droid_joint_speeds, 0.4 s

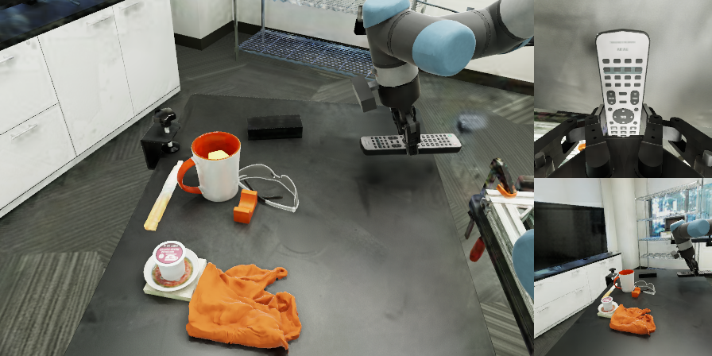R joints -243 -81 127 -129 -109 -68, 235 -334 65, -34 -3 -94, 12 -99 -1, 46. Camera 487 404 577, 4 -76 -65, -100 -6 1

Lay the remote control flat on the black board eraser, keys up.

[0.00, 0.00, 0.00, 0.00, 0.00, 0.00, 0.57]
